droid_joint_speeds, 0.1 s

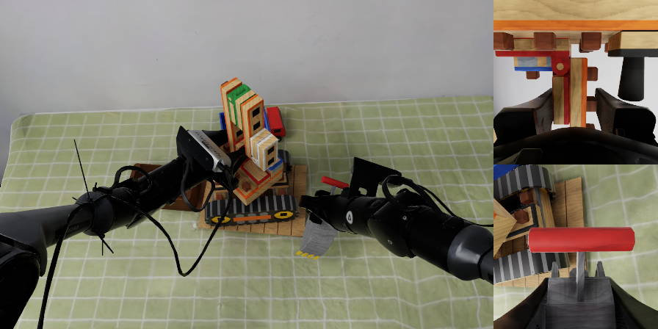R joints 33 86 -43 -7 19 57, 299 -107 106, 46 29 -84, -12 -92 -38, 41. L joints -17 103 -46 40 -50 -24, 402 43 179, 65 -74 -19, 75 66 0, 42. Camera 13 -3 711, 54 5 -84, 1 -100 -5

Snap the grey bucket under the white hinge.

[0.02, -0.14, 0.07, 0.03, -0.34, -0.59, 0.73, 0.00, 0.00, 0.00, 0.00, 0.00, 0.00, 0.69]
